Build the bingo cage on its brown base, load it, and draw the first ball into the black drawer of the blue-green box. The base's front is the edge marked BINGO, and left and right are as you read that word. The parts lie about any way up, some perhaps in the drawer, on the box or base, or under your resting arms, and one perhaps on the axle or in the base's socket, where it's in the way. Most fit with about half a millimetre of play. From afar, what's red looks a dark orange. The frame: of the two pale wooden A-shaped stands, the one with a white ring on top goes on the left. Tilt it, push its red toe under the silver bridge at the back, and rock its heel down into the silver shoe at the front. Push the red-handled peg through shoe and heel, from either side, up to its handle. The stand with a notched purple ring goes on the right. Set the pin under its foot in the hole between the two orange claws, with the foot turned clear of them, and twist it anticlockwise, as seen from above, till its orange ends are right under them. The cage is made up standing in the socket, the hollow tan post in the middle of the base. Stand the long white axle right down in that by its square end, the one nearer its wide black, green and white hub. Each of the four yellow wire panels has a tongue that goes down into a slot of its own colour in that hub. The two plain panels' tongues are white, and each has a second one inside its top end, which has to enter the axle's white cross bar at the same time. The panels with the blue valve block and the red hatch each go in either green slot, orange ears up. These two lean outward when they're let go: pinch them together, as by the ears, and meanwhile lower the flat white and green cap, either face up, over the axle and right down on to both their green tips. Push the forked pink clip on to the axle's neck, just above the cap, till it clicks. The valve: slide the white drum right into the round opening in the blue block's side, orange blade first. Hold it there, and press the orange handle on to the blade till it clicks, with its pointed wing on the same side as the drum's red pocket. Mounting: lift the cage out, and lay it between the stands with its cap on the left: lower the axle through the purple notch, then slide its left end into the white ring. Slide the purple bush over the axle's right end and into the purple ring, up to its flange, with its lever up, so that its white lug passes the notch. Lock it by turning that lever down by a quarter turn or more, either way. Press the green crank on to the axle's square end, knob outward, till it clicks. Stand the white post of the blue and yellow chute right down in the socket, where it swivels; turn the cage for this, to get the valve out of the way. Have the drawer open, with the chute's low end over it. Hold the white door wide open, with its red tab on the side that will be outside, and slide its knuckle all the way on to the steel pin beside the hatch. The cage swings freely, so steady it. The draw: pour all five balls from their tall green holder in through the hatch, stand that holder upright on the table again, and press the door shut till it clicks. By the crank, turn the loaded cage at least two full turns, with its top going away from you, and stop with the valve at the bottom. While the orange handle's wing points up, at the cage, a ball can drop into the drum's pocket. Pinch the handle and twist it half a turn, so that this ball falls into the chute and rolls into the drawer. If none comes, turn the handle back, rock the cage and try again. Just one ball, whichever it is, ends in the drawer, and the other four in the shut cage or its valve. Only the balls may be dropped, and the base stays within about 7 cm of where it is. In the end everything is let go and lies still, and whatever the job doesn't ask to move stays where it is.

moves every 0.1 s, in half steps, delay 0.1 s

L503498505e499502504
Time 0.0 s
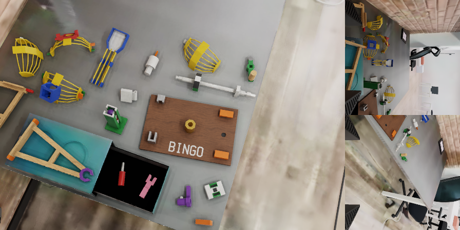C571 R624688283471558576592496538108e608703186 L400693281537526589592499462108e434712176

L514492516504506499500e492504512
L530484533509514498500e485508525
L546476550511520497500e477512539
L562466563515526498500e471514552
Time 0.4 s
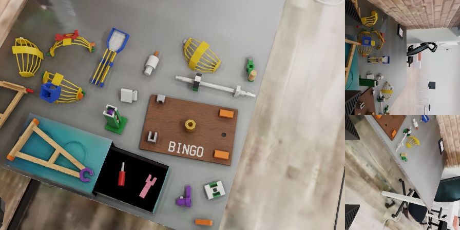C571 R624688283471558576592496538108e608703186 L404691286542523588590500457108e432713180

L577458569519532499500e466514565
L590450572518538501500e461512574
L605442572520542503500e456506585
L614438567521544506500e454500591
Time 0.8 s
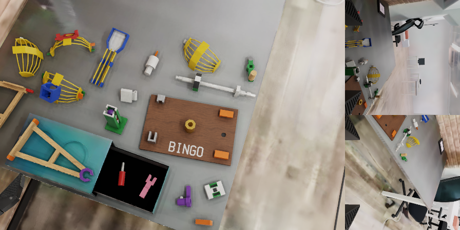C571 R624688283471558576592496538108e608703186 L420682300562513578577507437108e425715193

L625438559519548507500e453492597
L630438548518548511500e451482603
L631442536517548515500e452474601
L628452525514548518500e450462600
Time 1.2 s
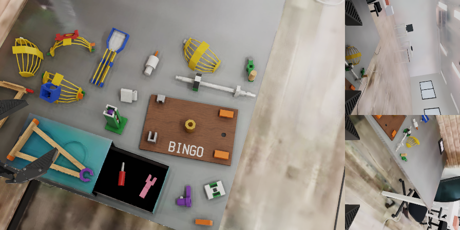C571 R624688283471558576592496538108e608703186 L445670311583509555552521417108e415712212

L620466514512546524500e451452596
L611480505509542527500e453442589
L596494499506538531500e455434581
L578508496504534532500e456428571
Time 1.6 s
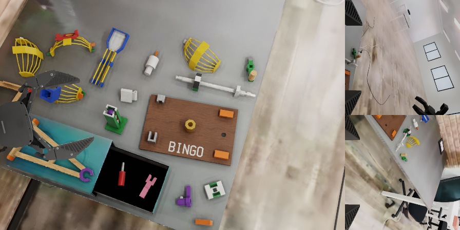C571 R624688283471558576592496538108e608703186 L468664314593522528520534408108e404702231

L559520496501530534500e457422559
L540532497499524535500e460420549
L519540499496518536500e463420536
L499544502495512534500e466422524
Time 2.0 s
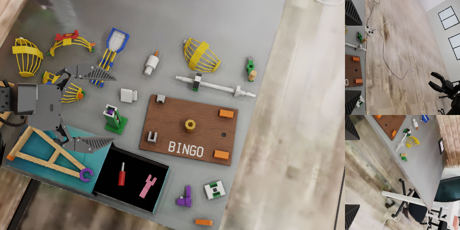C571 R624688283471558576592496538108e608703186 L479668313589544510493536407108e396687242

L482544505493506531500e467426514
L467544506492502531500e470430504
L457542507493500527500e474436497
L450538507494498523500e477444492
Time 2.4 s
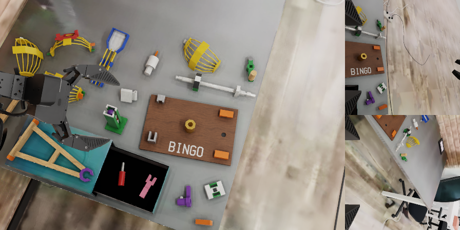C571 R624688283471558576592496538108e608703186 L474677314577564505482529406108e389672244

L446534506492496521500e480452488
L447528504493494517500e483460485
L451522503494494513500e486468484
L460518502495494511500e489474487
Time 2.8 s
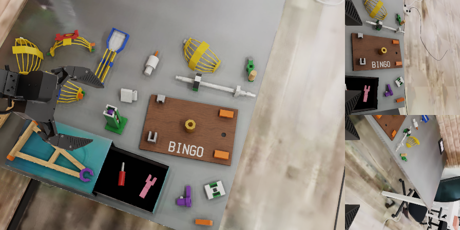C571 R624688283471558576592496538108e608703186 L464684315568574504482522404108e385663242

L471512500496496507500e492482490
L482508499e495490495
L492504500e499496498
hold
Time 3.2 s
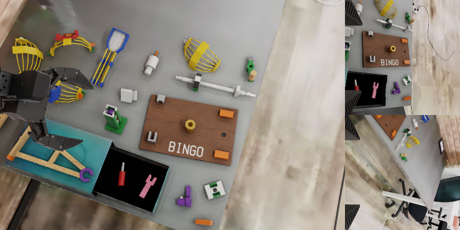C571 R624688283471558576592496538108e608703186 L459686316564577504483519403108e384659240

hold
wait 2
L498502499499498504500e500498500
L489504501496496507500e499492502
L479508507495492511500e499484504
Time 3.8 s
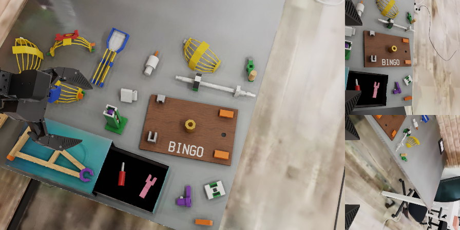C571 R624688283471558576592496538108e608703186 L458686316563578504484518403108e384658240

L465512513493488517500e498478506
L455512515490486520500e500474506
L446510514490482522500e498470506
L436508516489476524500e498466501
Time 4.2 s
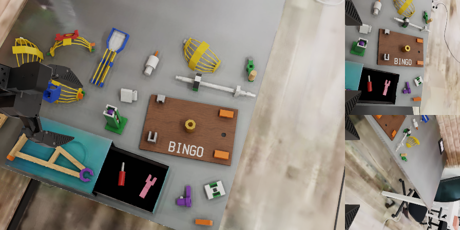C571 R624688283471558576592496538108e608703186 L450689318553585504491511401108e384654241

L428502513489474524500e497464497
L424496512492472523500e497466495
L423494508492472521500e496468491
L426492505493472517500e496470491
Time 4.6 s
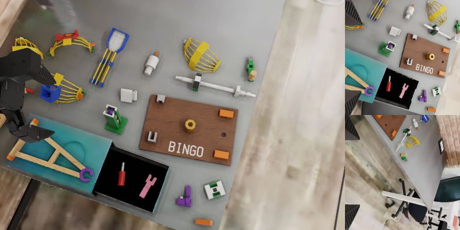C571 R624688283471558576592496538108e608703186 L436689320537593506509503400108e383647241

L433490502494474515500e497474489
L442490501495478511500e498480491
L456492500498484508500e498486493
L473494499498490506500e499492496
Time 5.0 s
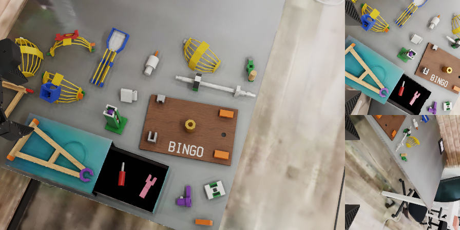C571 R624688283471558576592496538108e608703186 L423688321527596507525500403108e383643239

L490498499e500496500
hold
hold
hold
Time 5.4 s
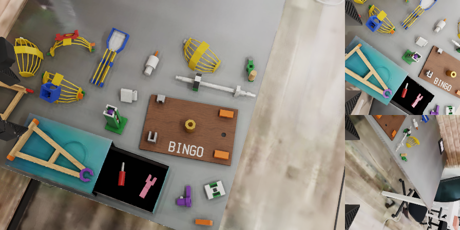C571 R624688283471558576592496538108e608703186 L420687321525597507528500404108e382642238

hold
R497500503e499500502
R492498512501498502500e500502506
R482496526505494504500e502506515
R471494538509490505500e500510523
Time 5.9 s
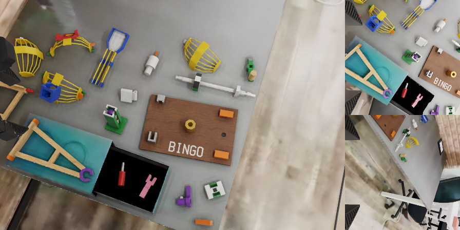C571 R623688285470558576592497539108e608704187 L420687321525597507528500404108e382642238

R462492550511488507500e502512532
R451488559512486509500e503512540
R438480568514482510500e505514549
R426474575515480512500e505512557
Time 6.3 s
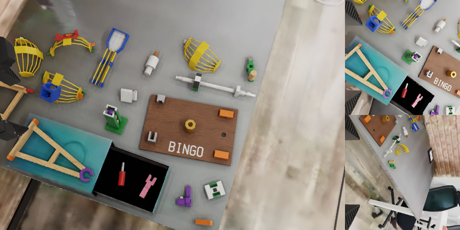C571 R614687295460550577588498547108e609706194 L420687321525597507528500404108e382642238

R414468580517478513500e504512561
R402460579519478514500e504510568
R390452578519476514500e503506573
R379446572517474513500e505502580
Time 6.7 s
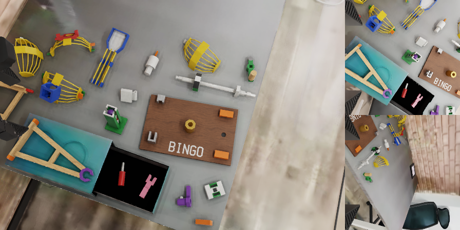C571 R596680312445536575581500559108e609708206 L420687321525597507528500404108e382642238

R369438564517472515500e506496585
R361434553515470514500e505492586
R355432543513470512500e505486588
R351430530511472511500e503480588
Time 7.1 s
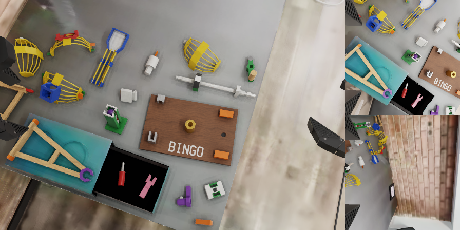C571 R572670323430523568570501572108e610708220 L420687321525597507528500404108e382642238

R347434514508472508500e503476588
R349440500507472506500e503468586
R352446488503472505500e502464583
R359458478499474502500e501458581
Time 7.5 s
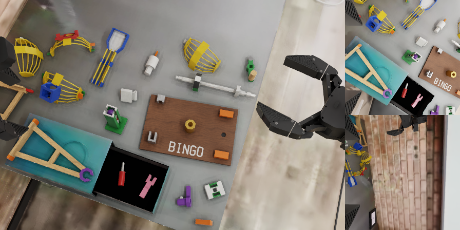C571 R538655326416513552552501585108e611702239 L420687321525597507528500404108e382642238

R370468468497476497500e502452577
R380482461493478494500e503446573
R391496458492482490500e502444567
R406510456490486485500e502440563
